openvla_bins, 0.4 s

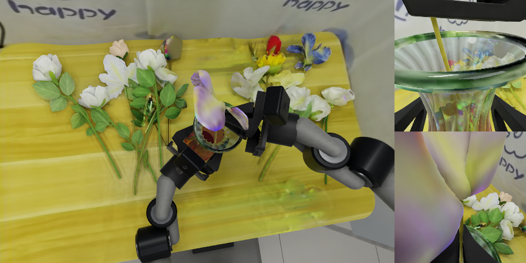R 33 -28 429, -96 -19 18, 23 -94 25, 3. L 34 2 515, 67 -71 21, 73 68 0, 64. Camera 658, 13 -16 -98

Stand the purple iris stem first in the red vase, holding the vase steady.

128 128 128 128 129 128 84 128 128 128 128 128 128 163
